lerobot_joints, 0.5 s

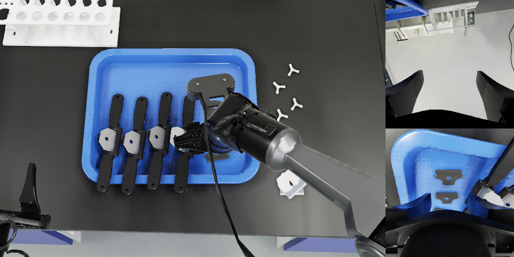R joints 48 107 -73 -7 52 41, 278 -42 51, 22 5 -97, -18 98 1, 58. L joints -2 2 0 -3 11 8, 184 298 166, 100 -9 -3, 9 99 12, 86. Camera -3 0 846, 35 0 -94, 1 -100 0
{"right_j1.pos": 47.7, "right_j2.pos": 107.0, "right_j3.pos": -72.7, "right_j4.pos": -6.8, "right_j5.pos": 51.9, "right_j6.pos": 40.7, "right_grip.pos": 68, "left_j1.pos": -2.4, "left_j2.pos": 1.5, "left_j3.pos": 0.4, "left_j4.pos": -2.5, "left_j5.pos": 11.2, "left_j6.pos": 8.5, "left_grip.pos": 100}

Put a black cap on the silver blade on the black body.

{"right_j1.pos": 47.8, "right_j2.pos": 109.1, "right_j3.pos": -70.7, "right_j4.pos": -3.1, "right_j5.pos": 52.4, "right_j6.pos": 39.1, "right_grip.pos": 69, "left_j1.pos": -2.4, "left_j2.pos": 1.5, "left_j3.pos": 0.4, "left_j4.pos": -2.5, "left_j5.pos": 11.2, "left_j6.pos": 8.5, "left_grip.pos": 100}
